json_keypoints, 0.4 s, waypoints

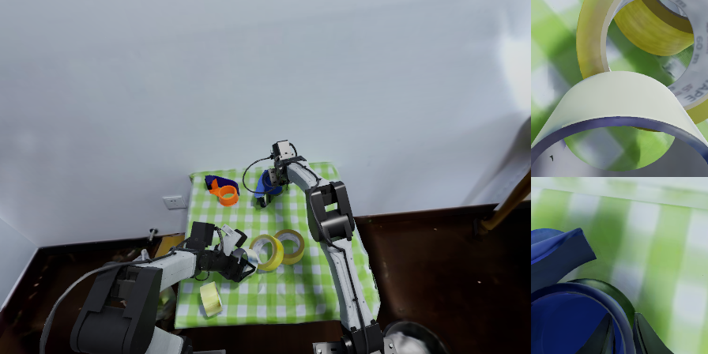R 606 -82 51, 57 10 -82, 18 -98 1, 13. L 264 65 45, 26 -65 -72, -67 -66 35, 81. Camera -121 -11 829, 69 -1 -72, -6 -100 -4
{"right": {"points": [537.5, -93.8, 149.4, 602.7, -65.8, 51.2, 608.8, -98.7, 51.6]}, "left": {"points": [233.0, 142.5, 131.3, 230.3, 32.1, 62.5, 297.6, 98.0, 27.5]}}

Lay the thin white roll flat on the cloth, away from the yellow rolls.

{"right": {"points": [547.6, -84.6, 155.0, 621.0, -62.0, 62.3, 624.4, -81.7, 62.3]}, "left": {"points": [233.4, 142.5, 132.5, 233.8, 34.6, 62.3, 296.4, 95.9, 30.5]}}
